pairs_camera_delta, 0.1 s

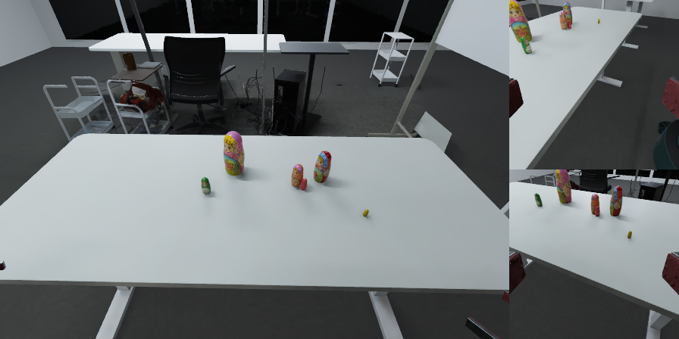R 375 223 375, -40 -32 86, 91 -26 32, 86. L -447 202 402, 86 -1 50, 42 58 -70, 86. Base. Head 0 40. Camera 612, 0 -77 -64

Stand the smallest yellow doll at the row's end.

R: position x=+0 y=+0 z=+0 rotation rx=+0.1 ry=+0.0 rz=+0.0 | L: position x=+0 y=+0 z=+0 rotation rx=-0.2 ry=+0.0 rz=-0.1 | base forward=+10 left=+0 turn_left=+0.0
